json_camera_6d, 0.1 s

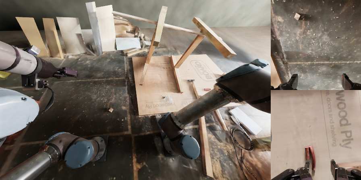R 869 -30 793, -3 52 85, -4 85 -52, 45. L -372 -76 425, -4 6 100, -100 3 -4, 88. Camera 771, 3 -51 -86
{"right": {"position": [0.869, -0.030, 0.793], "rotation": [0.999, 0.050, 0.007, -0.039, 0.854, -0.519], "gripper": 0.045}, "left": {"position": [-0.372, -0.076, 0.425], "rotation": [0.037, 0.997, -0.061, -0.998, 0.035, -0.043], "gripper": 0.088}}

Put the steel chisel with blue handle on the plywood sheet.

{"right": {"position": [0.902, 0.052, 0.738], "rotation": [0.913, 0.365, -0.183, -0.407, 0.774, -0.485], "gripper": 0.042}, "left": {"position": [-0.372, -0.076, 0.425], "rotation": [0.037, 0.997, -0.061, -0.998, 0.035, -0.043], "gripper": 0.088}}
